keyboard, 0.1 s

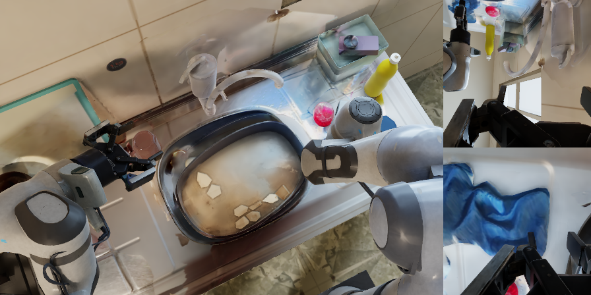R 302 1244 369, 1 100 -1, -86 0 -51, 42. L -150 888 302, 63 47 61, -70 1 71, 85. Camera 1303, 0 95 30, 100 0 0

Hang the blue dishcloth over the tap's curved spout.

R> f4 x1 L> x1
